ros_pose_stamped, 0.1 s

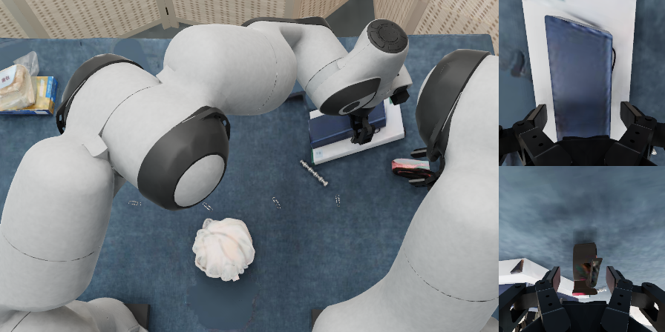R 363 -396 39, 10 70 -71, -99 14 0, 56. L 467 -247 44, 0 0 -100, -93 -36 0, 85. Camera 11 -40 1017, 33 1 -94, 3 -100 0
right_pose: {position: {x: 0.3634, y: -0.3960, z: 0.0393}, orientation: {x: -0.605, y: 0.699, z: 0.249, w: 0.288}}
right_gripper: {position: 0.0561}
left_pose: {position: {x: 0.4668, y: -0.2467, z: 0.0440}, orientation: {x: -0.824, y: 0.566, z: 0.001, w: 0.000}}
left_gripper: {position: 0.0849}

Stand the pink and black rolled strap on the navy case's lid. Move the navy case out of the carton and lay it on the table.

right_pose: {position: {x: 0.3631, y: -0.3963, z: 0.0392}, orientation: {x: -0.606, y: 0.698, z: 0.250, w: 0.289}}
right_gripper: {position: 0.0162}
left_pose: {position: {x: 0.4679, y: -0.2466, z: 0.0450}, orientation: {x: -0.826, y: 0.563, z: 0.001, w: 0.000}}
left_gripper: {position: 0.0450}
